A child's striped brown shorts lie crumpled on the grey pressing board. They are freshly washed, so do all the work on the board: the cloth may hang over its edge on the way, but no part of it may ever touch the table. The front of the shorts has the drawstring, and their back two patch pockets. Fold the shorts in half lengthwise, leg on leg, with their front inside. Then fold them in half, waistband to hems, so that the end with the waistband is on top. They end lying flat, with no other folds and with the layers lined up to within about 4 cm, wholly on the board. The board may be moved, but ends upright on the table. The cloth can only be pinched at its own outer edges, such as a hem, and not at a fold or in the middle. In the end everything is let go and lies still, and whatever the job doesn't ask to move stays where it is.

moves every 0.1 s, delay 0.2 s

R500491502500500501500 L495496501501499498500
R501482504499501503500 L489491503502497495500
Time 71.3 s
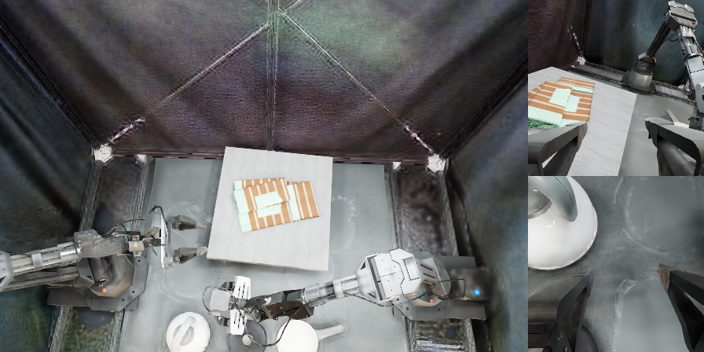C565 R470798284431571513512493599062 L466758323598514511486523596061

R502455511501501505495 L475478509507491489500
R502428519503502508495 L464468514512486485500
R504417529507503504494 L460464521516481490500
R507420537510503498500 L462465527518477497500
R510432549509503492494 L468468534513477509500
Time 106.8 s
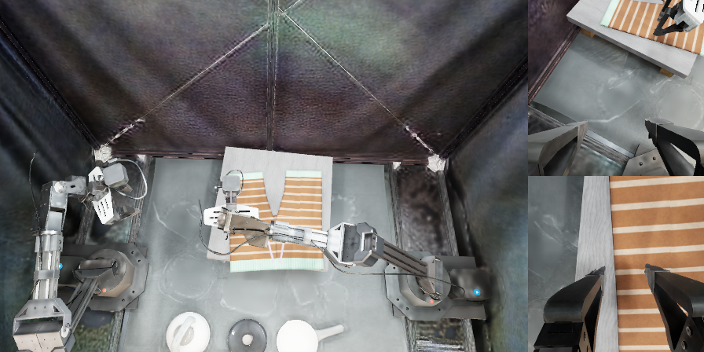C565 R480781347494591541600505505037 L416751347553582522460502592060

R498495494
R499495496
R500495499
R500495500
R500494501
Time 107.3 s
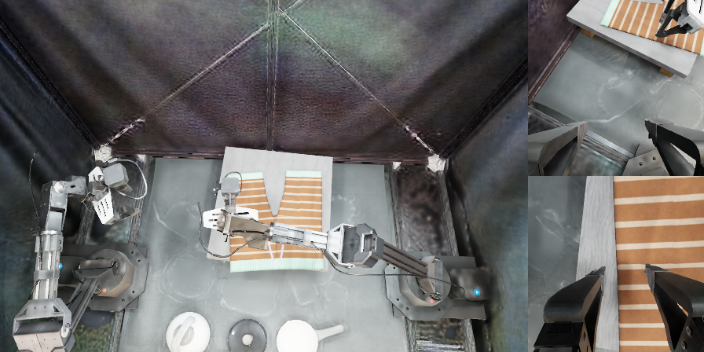C565 R480781345493591540600504507037 L416751347553582522460502592060

R500495500
R500495500
R501497501
hold
hold
hold
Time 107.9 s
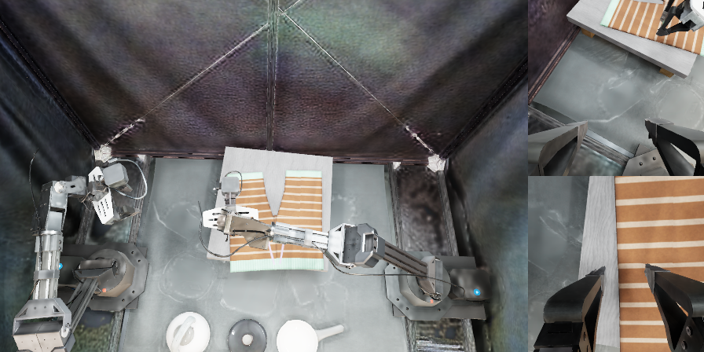C565 R480780345492591540600506507037 L416751347553582522460502592060

hold
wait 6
R498506504
R497512507
R496516509
R497519511
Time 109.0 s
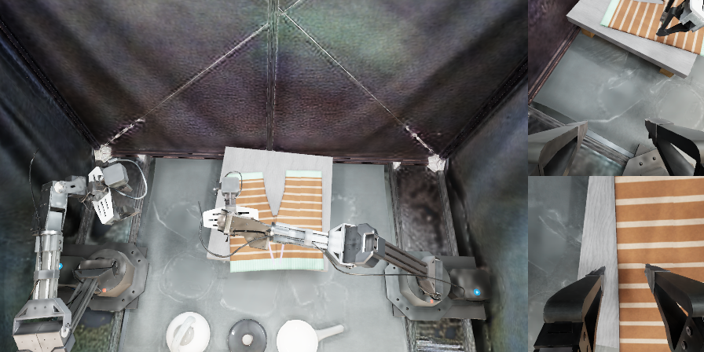C565 R479780345492591541600506507037 L416751347553582522460502592060

R498523510
R498521509
R498517506
R499517506
R499518504
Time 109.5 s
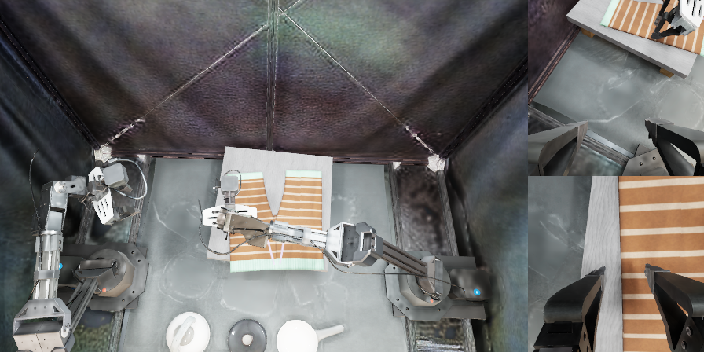C565 R478783347491591541600507507037 L416751347553582522460502592060

R499518504
R501521504
R502520504
R502517504
R502516504
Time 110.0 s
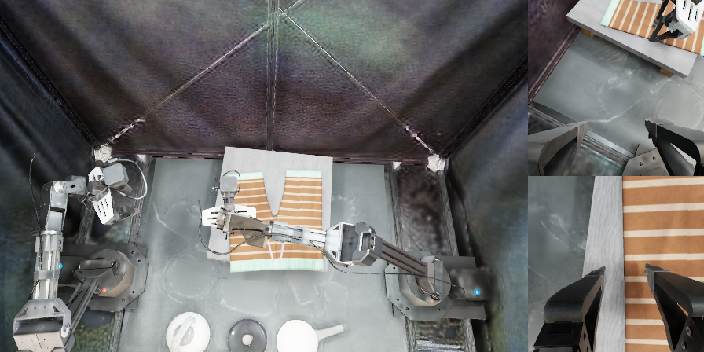C565 R478785348490591541599507508037 L416751347553582522460502592060

R502515504
R502515504
R502515504
R502511504
R501506502
R500503500
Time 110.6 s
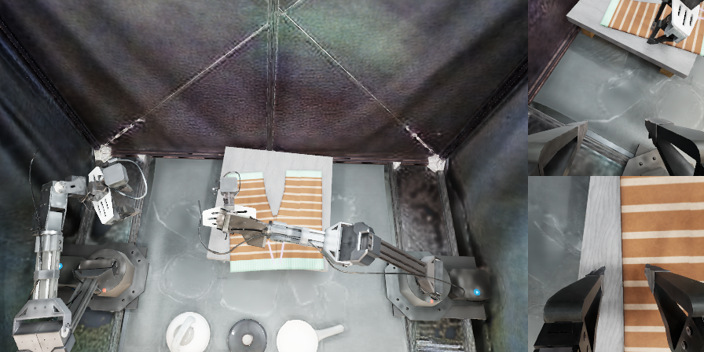C565 R478787348491591541600506508037 L416751347553582522460502592060

hold
hold
R500501499500499500463
R499500499500499500463
R500500499500500500476
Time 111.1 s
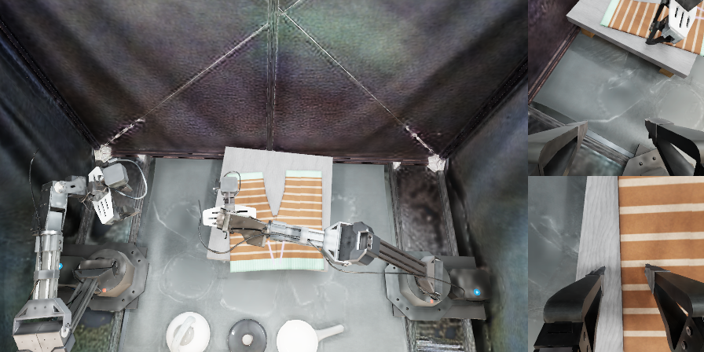C565 R478789349492591541600505507031 L416751347553582522460502592060

R501500499500500499489
R500500499500500500489
R500500499500499500489
hold
hold
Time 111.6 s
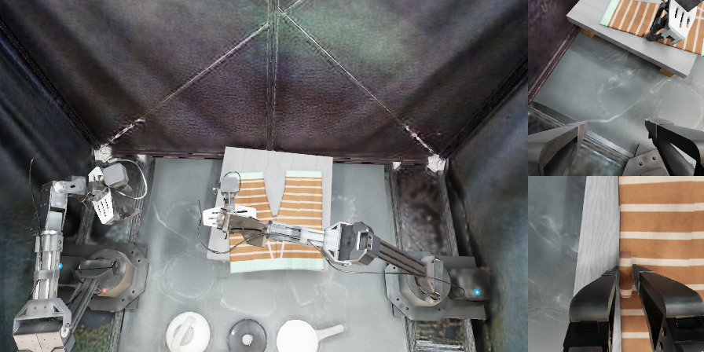C565 R478789349492591540600505507012 L416751347553582522460502592060

hold
hold
hold
R501493499
R502487500
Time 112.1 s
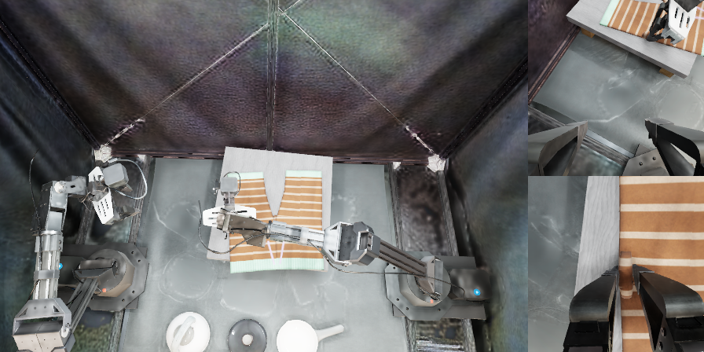C565 R478789349492591541600506508012 L416751347553582522460502592060

R507476501
R511464500
R522454502501501506490
R532450504501501510490
R540451506500501514490
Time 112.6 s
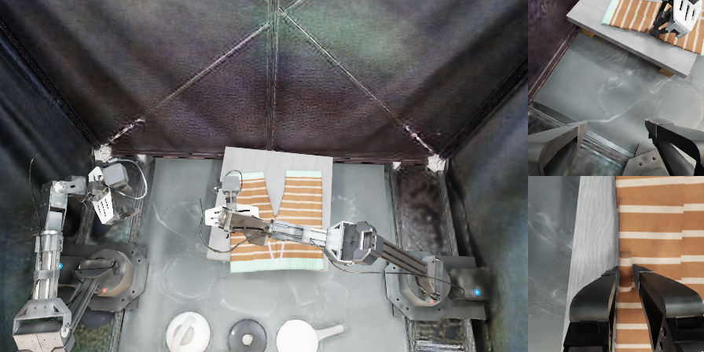C565 R482785348494592540600503508012 L416751347553582522460502592060

R544456507500501515490
R545455507499501515490
R542453505499500515490
R542453505499500514490
R544456505500500513490
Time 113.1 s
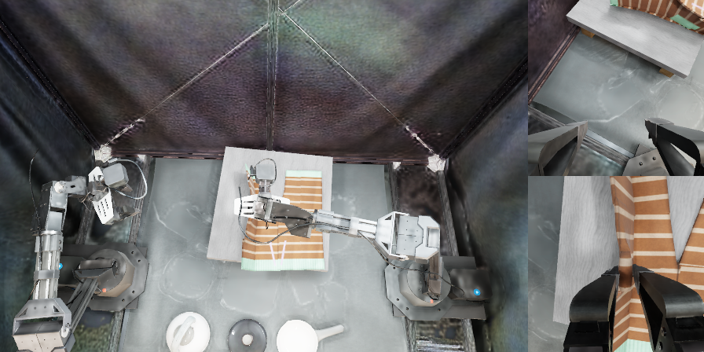C565 R499766349478590539598521507012 L416751347553582522460502592060

R543469505500501511490
R541480505500501509490
R537494504500500507490
R533500504500500507490
R529507504500500506490
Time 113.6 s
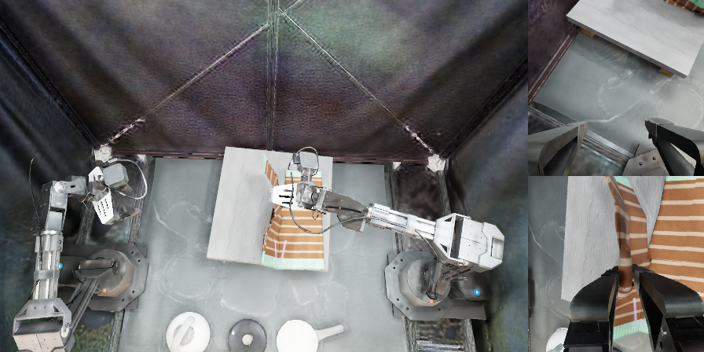C565 R518752349464585538593537506011 L416751347553582522460502592060

R528511504500500505490
R524513504500500505490
R522515504500500505490
R519518504500500504490
R517519504499500504490
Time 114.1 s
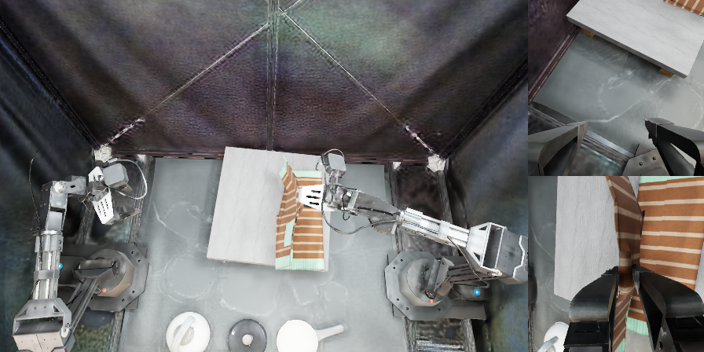C565 R532755350456581538589545506011 L416751347553582522460502592060

R515524504499500505490
R515528505500500505490
R512532504500500505490
R509534504499500506490
R506534503499500505490
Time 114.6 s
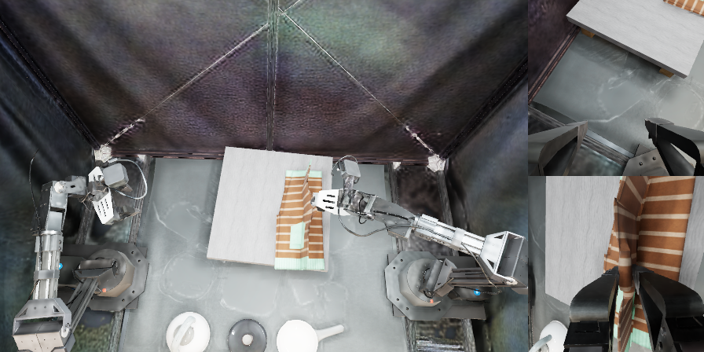C565 R540764350450578537585552506011 L416752347553582522460502592060

R504531504499501505490
R501525503
R499521503
R499516503500500498523
R499511503500500498523
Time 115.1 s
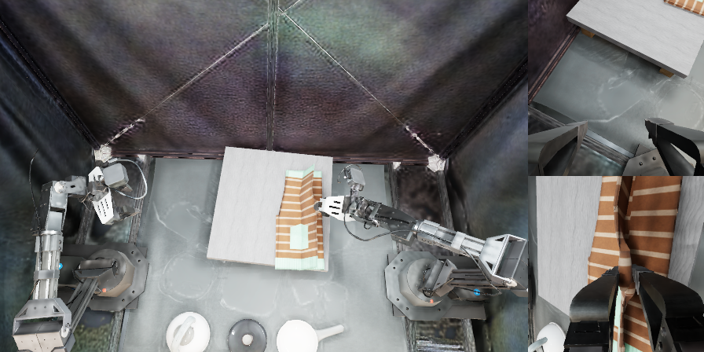C565 R543774350444574537581559505011 L416752347553582522460502592060

R499509503499500498518
R498507502
R498507503
R499507503
R498504503
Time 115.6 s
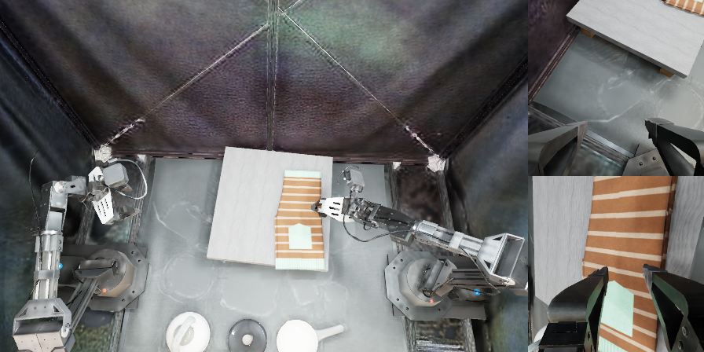C565 R543776350444574537581559505033 L416752347553582522460502592060

R498501502
R498499501
R498499501
R498498501
hold
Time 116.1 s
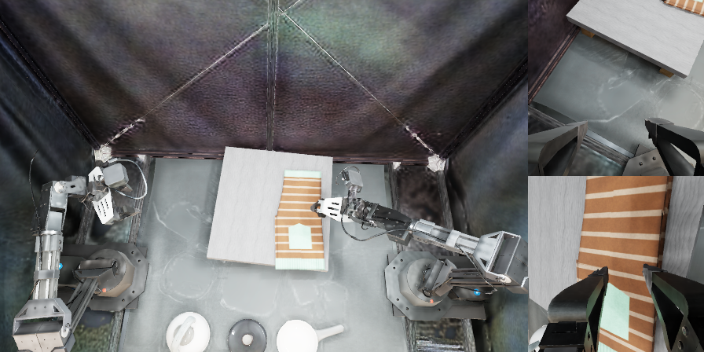C565 R543778351445575537582557505033 L416752347553582522460502592060

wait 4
R501492498502499502500
R502485495503499504500
R499477483508488500500
R496476470511478494500
R489483460512469487500
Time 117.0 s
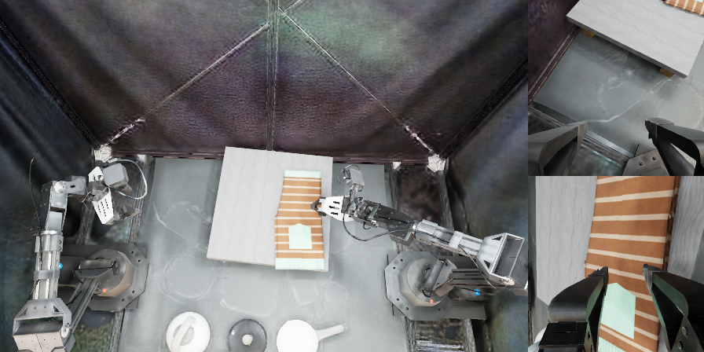C565 R543774351443572538580559508033 L416752347553582522460502592060

R484488458512467485500
R482494460511466483500
R481498460510465482500
R482504461509465482500
R482507461509466482500
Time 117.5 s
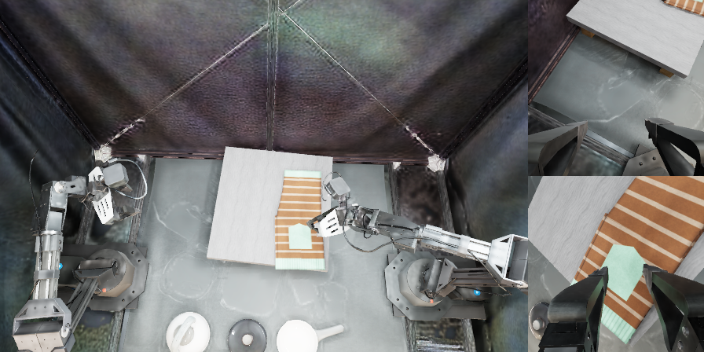C565 R538768336443578525575537555033 L416752347553582522460502592060

R484509461508466482500
R485510461507465482500
R487512462506465482500
R488514462506465482500
R491514466504471485500
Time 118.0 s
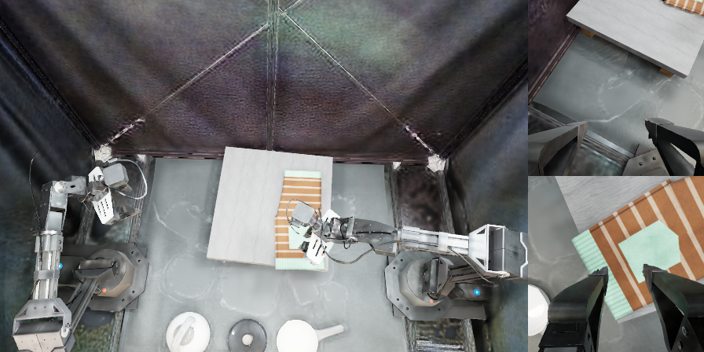C565 R530771320457590509541510591033 L416752347553582522460502592060

R494513471503476487500
R496510479501485491500
R498508483500491495500
R499504488499496498500
R500501492
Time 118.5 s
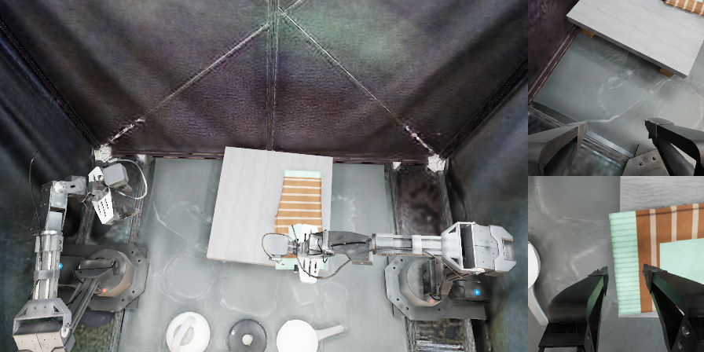C565 R527777309474597501506500600033 L416752347553582522460502592060

R501499495
R501499496
R500499495
R501499495
R500498496
R501499498
hold
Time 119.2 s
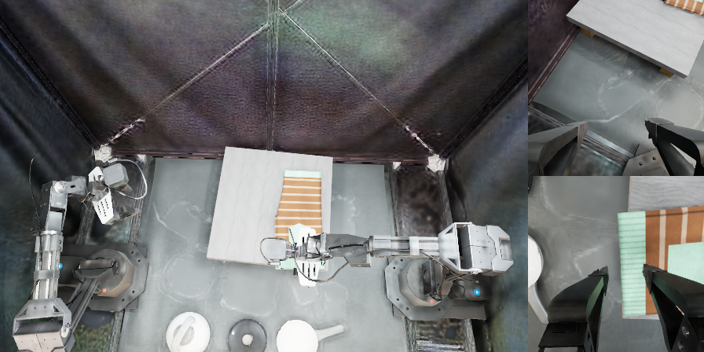C565 R527778308475597500504501600033 L416752347553582522460502592060

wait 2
R497506500
R495512500500499500500
R494516500
R496517500
R498516500
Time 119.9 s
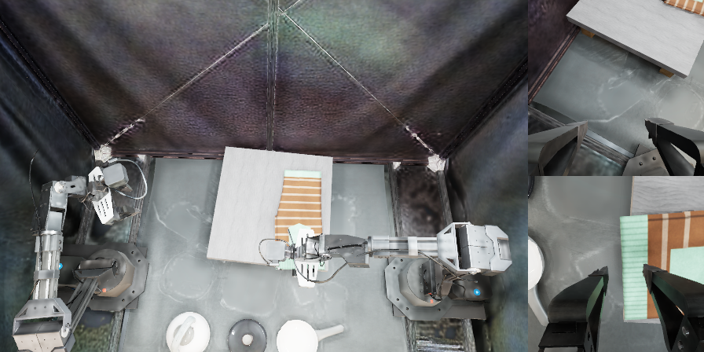C565 R525779307474597500503501600033 L416752347553582522460502592060

R499514500500499499500
R501514500
R502514500
R503514500
R503514500
